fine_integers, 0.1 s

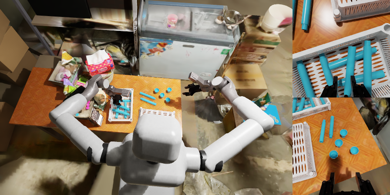R 510 -217 181, 20 63 -75, 95 -31 0, 45. L 434 246 69, -7 -36 -93, -98 20 0, 27. Camera -125 30 1257, 46 2 -89, 7 -100 1
50956,-21656,18071,-21030,-15217,-7997,4537,43417,24640,6851,17886,-21910,3428,2707

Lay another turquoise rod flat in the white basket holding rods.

50958,-21686,18057,-21015,-15222,-7998,4538,43032,24781,6961,17468,-22353,3291,2663
